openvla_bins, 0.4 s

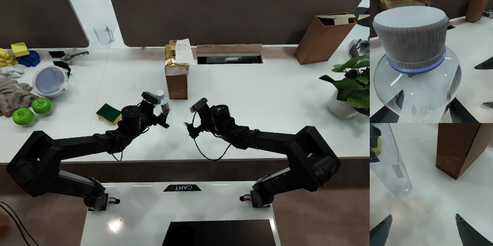R 39 -21 870, -57 -27 77, 74 -58 35, 84. L -91 -63 843, 54 -51 67, 83 48 -30, 53. Camera 835, 0 -51 -86

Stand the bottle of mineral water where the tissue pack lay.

128 128 128 128 128 128 254 128 126 126 130 129 128 254
